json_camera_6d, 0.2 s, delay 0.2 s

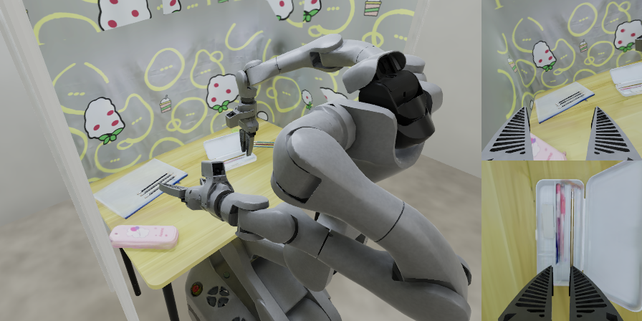R 25 -43 1353, 0 83 56, -52 -48 71, 31. L -174 70 891, -59 -13 79, 81 -7 59, 119. Camera 765, 0 -83 -56
{"right": {"position": [0.025, -0.043, 1.353], "rotation": [-0.855, 0.288, -0.430, -0.518, -0.481, 0.707], "gripper": 0.031}, "left": {"position": [-0.174, 0.070, 0.891], "rotation": [0.026, -0.989, -0.148, 0.806, -0.067, 0.589], "gripper": 0.119}}

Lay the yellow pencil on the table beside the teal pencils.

{"right": {"position": [0.019, -0.047, 1.370], "rotation": [-0.859, 0.290, -0.422, -0.512, -0.484, 0.710], "gripper": 0.010}, "left": {"position": [-0.174, 0.070, 0.891], "rotation": [0.026, -0.989, -0.147, 0.806, -0.067, 0.589], "gripper": 0.119}}
